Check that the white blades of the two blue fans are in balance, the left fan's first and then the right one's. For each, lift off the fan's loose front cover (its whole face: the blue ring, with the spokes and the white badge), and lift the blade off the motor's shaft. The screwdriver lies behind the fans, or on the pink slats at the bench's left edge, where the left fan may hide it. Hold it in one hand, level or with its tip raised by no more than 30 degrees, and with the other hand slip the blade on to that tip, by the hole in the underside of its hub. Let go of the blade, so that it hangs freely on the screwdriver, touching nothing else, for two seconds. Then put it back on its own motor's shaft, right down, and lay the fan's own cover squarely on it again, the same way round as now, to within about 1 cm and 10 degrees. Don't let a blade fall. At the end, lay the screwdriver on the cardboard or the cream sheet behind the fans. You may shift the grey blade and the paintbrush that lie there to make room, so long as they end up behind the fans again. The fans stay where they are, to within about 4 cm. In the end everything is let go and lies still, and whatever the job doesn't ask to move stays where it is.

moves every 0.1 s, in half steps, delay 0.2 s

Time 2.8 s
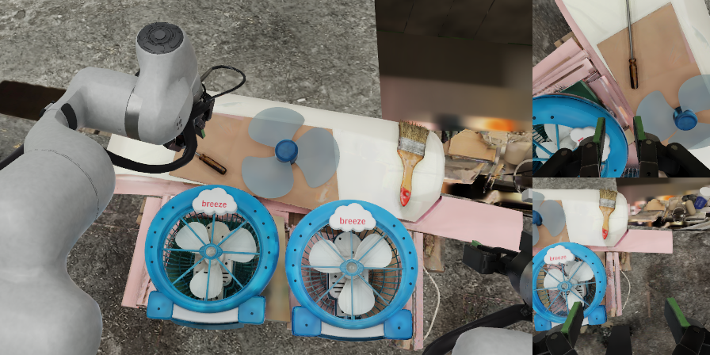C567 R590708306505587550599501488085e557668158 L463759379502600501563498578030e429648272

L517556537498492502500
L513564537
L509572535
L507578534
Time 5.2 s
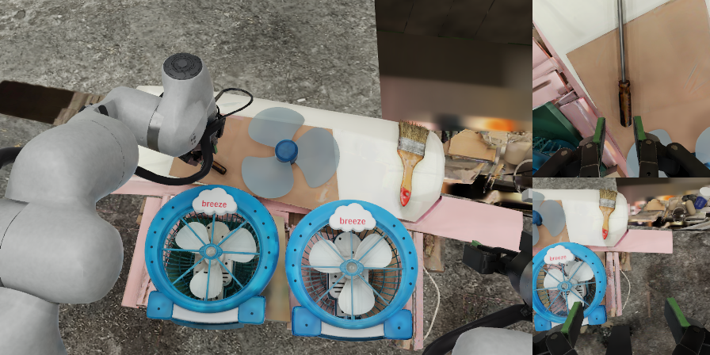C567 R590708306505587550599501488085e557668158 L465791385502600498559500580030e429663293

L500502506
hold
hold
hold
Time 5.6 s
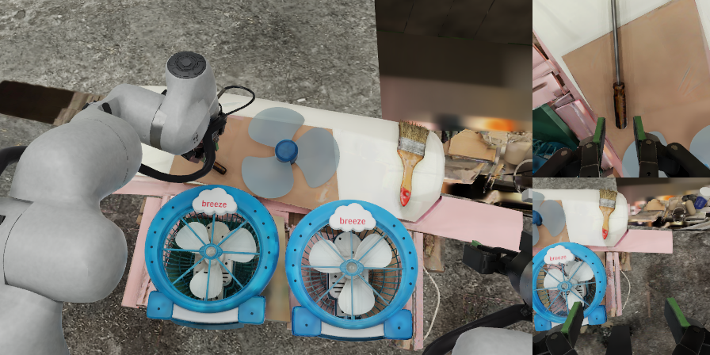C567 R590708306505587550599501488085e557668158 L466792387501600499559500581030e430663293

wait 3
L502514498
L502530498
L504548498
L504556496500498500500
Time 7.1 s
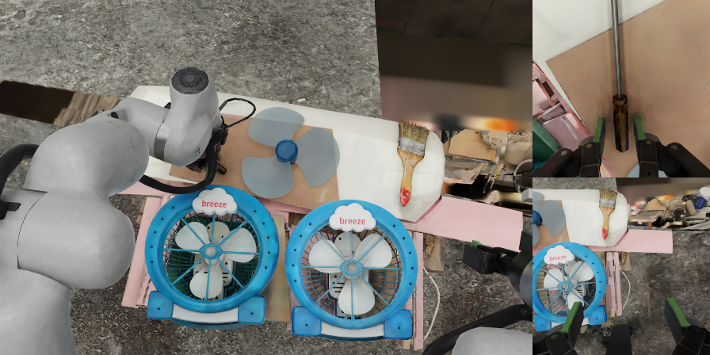C567 R590708306505587550599501488085e557668158 L466804387501600499559500581030e431669298

L502516502
L502514502
L502510502
L500506502
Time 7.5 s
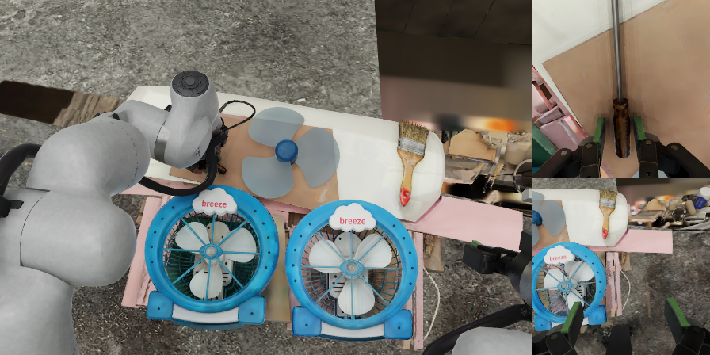C567 R590708306505587550599501488085e557668158 L466806386501600499559500581030e431670299

L500504504
L500504504
L500504502
L500504502
L500504502
L500504502
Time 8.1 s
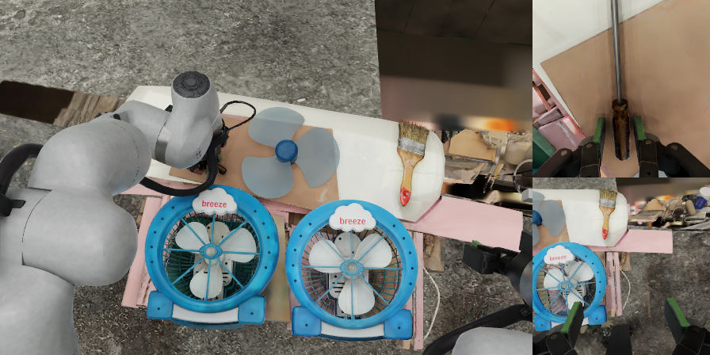C567 R590708306505587550599501488085e557668158 L466806387501600499559500581030e431670299

L500504502
L500504502500500500469
L500504502500500500469
L500506500500500500472
L498506496498500500480
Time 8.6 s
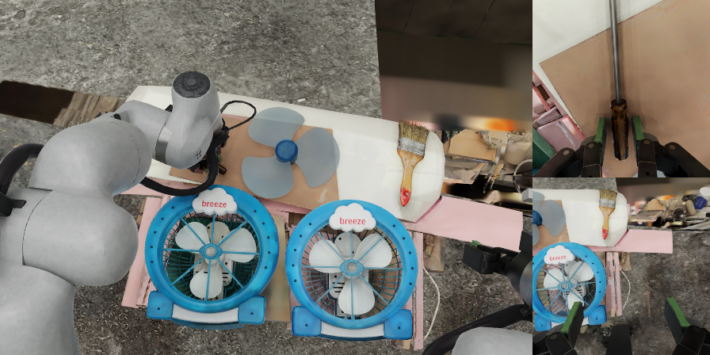C567 R590708306505587550599501488085e557668158 L467806387501600500558499581019e431670299

L498506496498500500480
L498506496498500500480
L498506496
L498506496
L498506496
L498506496
L498506496
L498506496
L498506496
L498506496
L498506496
L498506496
L498506496
L498506496
L498480496
L498456496
L498426496
L498398494498504502490
L497384488
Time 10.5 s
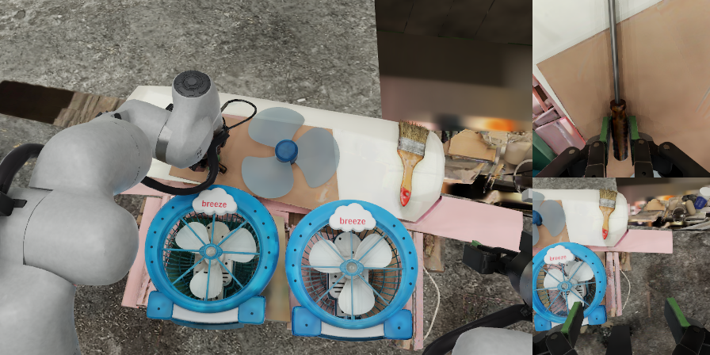C567 R590708306505587550599501488085e557668158 L467805388501600500558499581019e431669298

L501372482496510500490
L504370476496516498490
L504376474496518498490
L502376474496522498490
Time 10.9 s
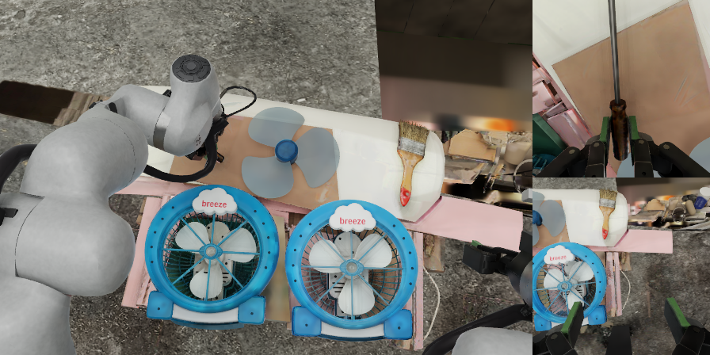C567 R590708306505587550599501488085e557668158 L466791390499600502560499580019e431664294

L500378472496524498490
L498382472496524498490
L491382467496530498490
L487382463498536498490
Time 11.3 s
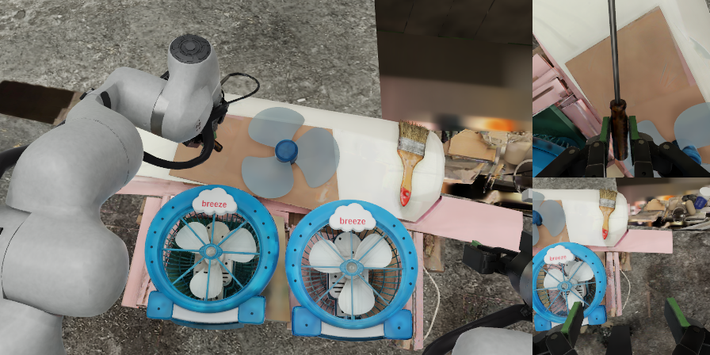C567 R590708306505587550599501488085e557668158 L466778390498600503566499575019e431659288

L487402463496532496490
L480412455498536498490
L473420446498542498490
L467432439498550498490
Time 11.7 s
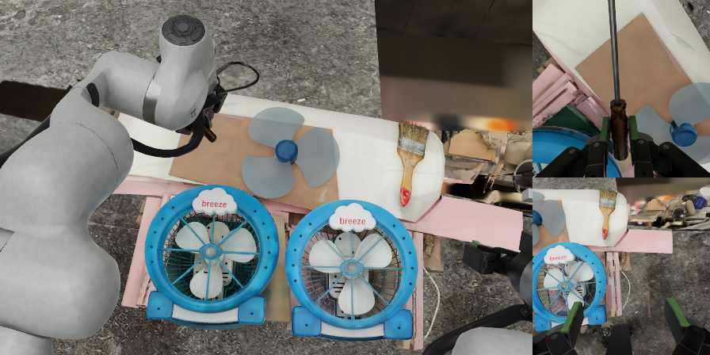C567 R590708306505587550599501488085e557668158 L464763390497600505577499564019e430653281

L460438429500552498490
L456448425500554500490
L453456422502554500490
L454464424504554500490
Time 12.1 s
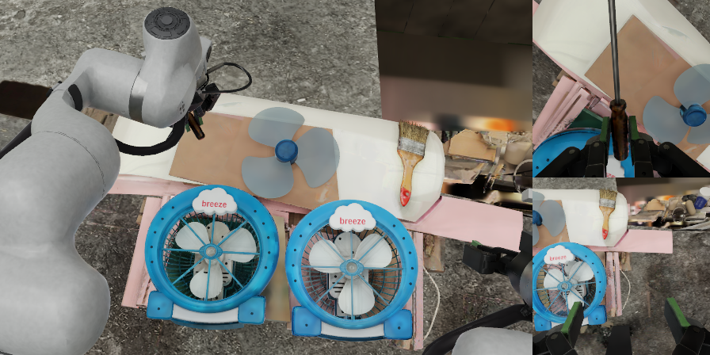C567 R590708306505587550599501488085e557668158 L459756387498600506590499544019e429649274

L456470425504554498490
L454476426506556498490
L454480428506556498490
R476510504496496500500 L452482428508554497490
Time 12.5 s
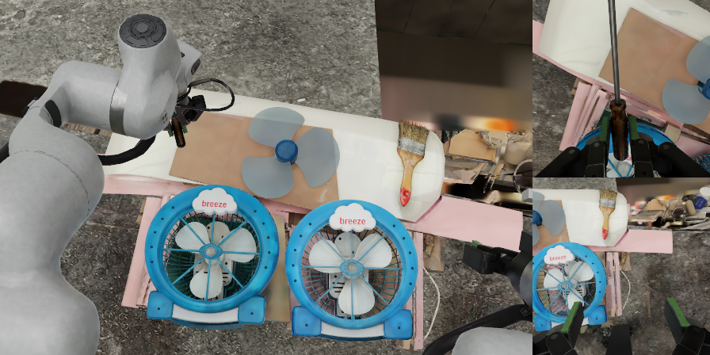C567 R590708306505587550599501488085e557668158 L452752381500600508598499520019e428646266

R452520508494494499500 L452482428508554499490
R425530512490490499500 L454484432508548499490
R409536514488490499500 L459484435506544500490
R409536514488490499500 L465486441506538498490
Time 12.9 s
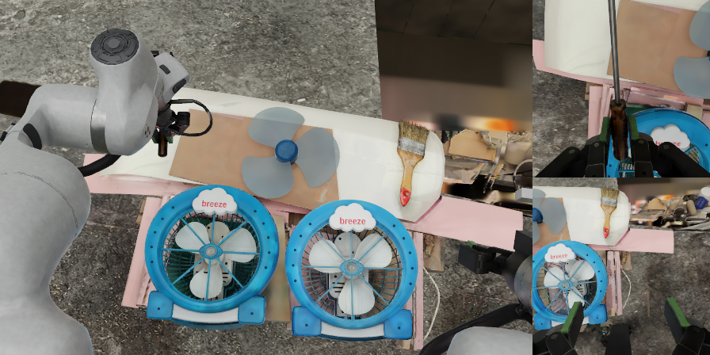C567 R587710307505587549599500490085e557667159 L447751376502599510600498497019e428643259

R431528510490494501500 L476488450504528498490
R443522509490496501500 L478490456504524498490
R451518508492496503500 L483490459504522498490
R452516508492496503500 L485490461504520498490
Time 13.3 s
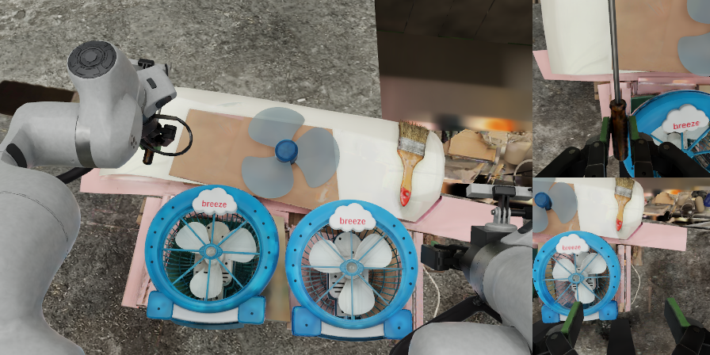C567 R575715309504590544600498496085e560665161 L441750371504599512598498480019e428642253

R456512508494498502500 L485492463504518498490
R460510507 L487492465504516498490
R466506507496500502500 L489492465502514498490
R470504506 L491492467502512498490
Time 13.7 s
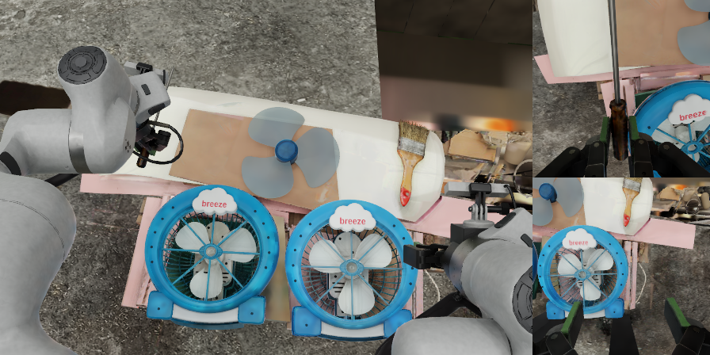C567 R570718309503591541600497498085e561663163 L439750370505599512596498472019e428641251

R470502506496498502500 L491492467502510498490
R471502508 L491492469502510498490
R473500508 L491492469502510498490
R479498508 L494492470502508498490
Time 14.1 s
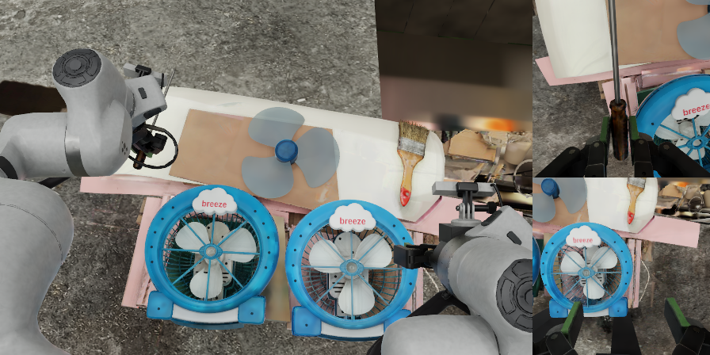C567 R567719309503592540600497499085e561662164 L438750369506599512595499468019e428641250

R485496507 L496492470502506498490
R487494507 L498492472502504496490
R489492507 L500492472
R491492507 L498494474
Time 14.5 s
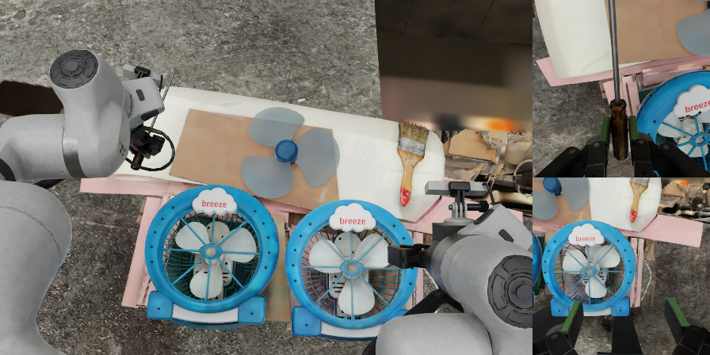C567 R565720310503592539600497500085e562661164 L438750368506599512594499467019e429641249

R494496504 L498494474
R496498502 L498494476
L499494482
L499496490
